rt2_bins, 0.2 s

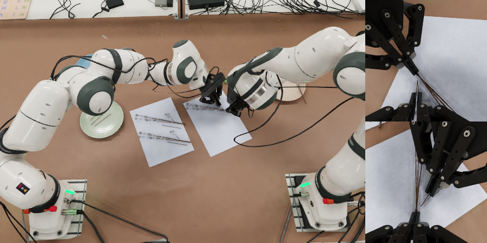R 372 -203 22, 7 40 -91, 99 -17 0, 3. L 408 -156 22, -35 -48 -80, -64 75 -17, 7. Camera -238 22 1154, 44 -1 -90, -3 -100 -1

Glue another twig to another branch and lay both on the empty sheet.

0 128 128 128 128 127 128 205 128 128 128 128 128 128 198
